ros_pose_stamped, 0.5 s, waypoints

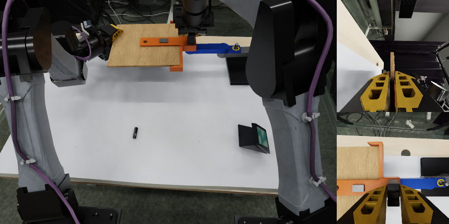R 497 -21 137, 45 2 -89, 5 -100 0, 20. L 540 202 100, 75 -67 -2, 3 0 100, 6. Camera -85 -3 556, 58 6 -81, 6 -100 -3
right_pose: {position: {x: 0.4970, y: -0.0206, z: 0.1371}, orientation: {x: -0.972, y: -0.025, z: -0.232, w: 0.005}}
right_gripper: {position: 0.0199}
left_pose: {position: {x: 0.5400, y: 0.2017, z: 0.0997}, orientation: {x: 0.650, y: 0.300, z: 0.278, w: 0.641}}
left_gripper: {position: 0.0060}

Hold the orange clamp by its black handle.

right_pose: {position: {x: 0.4988, y: -0.0185, z: 0.1371}, orientation: {x: -0.972, y: -0.022, z: -0.236, w: 0.004}}
right_gripper: {position: 0.0055}
left_pose: {position: {x: 0.5401, y: 0.1997, z: 0.0997}, orientation: {x: 0.648, y: 0.295, z: 0.275, w: 0.646}}
left_gripper: {position: 0.0457}
